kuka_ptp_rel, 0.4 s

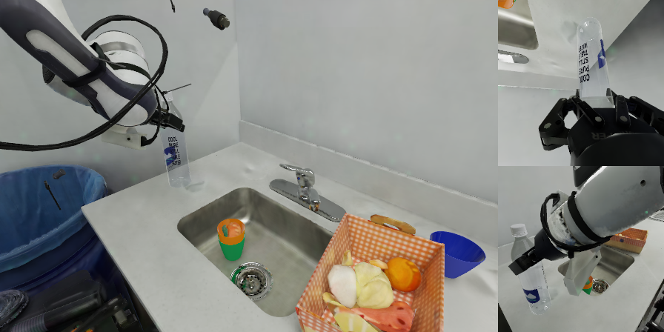R joints 21 5 9 -128 -118 170 125, 534 346 344, 74 26 -62, -33 95 1, 66. Camera 193 -345 614, 60 64 -49, 72 -69 -3

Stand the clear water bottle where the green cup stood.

PTP_REL {A1 -0.36, A2 0.01, A3 0.37, A4 -0.01, A5 0.24, A6 -0.01, A7 -0.20}
GRIP(25.8)
